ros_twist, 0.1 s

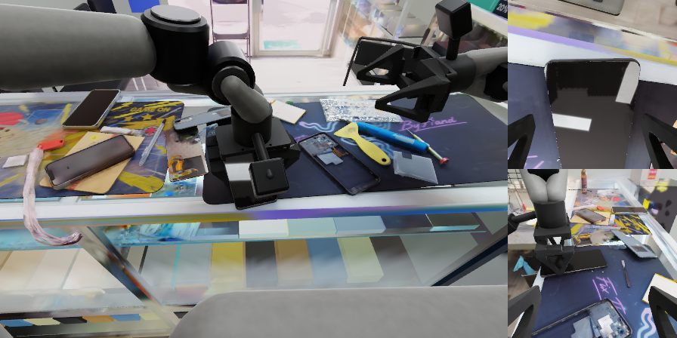R 438 -140 149, 0 98 -18, 100 0 1, 89. L 355 58 32, 0 -1 -100, -22 98 -1, 89. Base. Camera 65 62 356, 68 -1 -73, -2 -100 0

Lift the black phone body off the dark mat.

right_twist: {linear: {x: 0.000, y: 0.000, z: 0.000}, angular: {x: 0.00, y: 0.00, z: 0.00}}
right_gripper: {position: 0.089}
left_twist: {linear: {x: -0.001, y: -0.004, z: -0.017}, angular: {x: 0.00, y: 0.02, z: -0.03}}
left_gripper: {position: 0.089}
cmd_vel: {linear: {x: 0.000, y: 0.000}, angular: {z: 0.00}}
